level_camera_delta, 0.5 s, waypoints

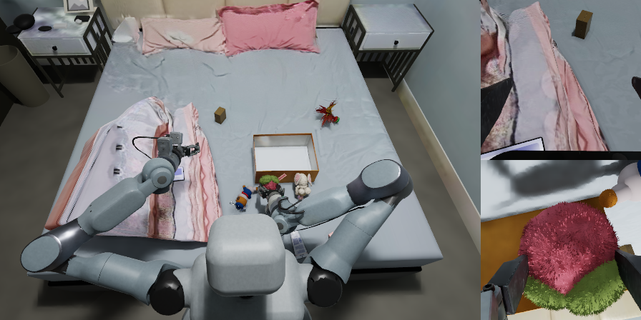R 109 1073 537, -11 60 79, -98 -17 0, 72. L -236 865 626, 8 57 82, 100 -2 -9, 101. Camera 1153, -1 85 53, 100 2 0

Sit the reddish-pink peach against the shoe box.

R498521507505505497459
